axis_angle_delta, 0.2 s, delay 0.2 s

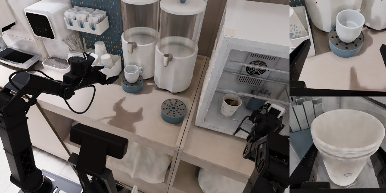R 544 -463 121, 92 -37 -8, -37 -93 0, 65. L 490 246 177, 91 -30 -30, -32 -95 -1, 100. Camera -83 -147 722, 64 24 -73, 35 -94 -1

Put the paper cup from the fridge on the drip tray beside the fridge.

right position: 0.0 0.1 0.6; rotation: -0.19 -0.97 -0.13 0.8; gripper: 6.2
left position: -3.3 1.5 3.0; rotation: 0.00 0.13 0.99 5.8; gripper: 10.1
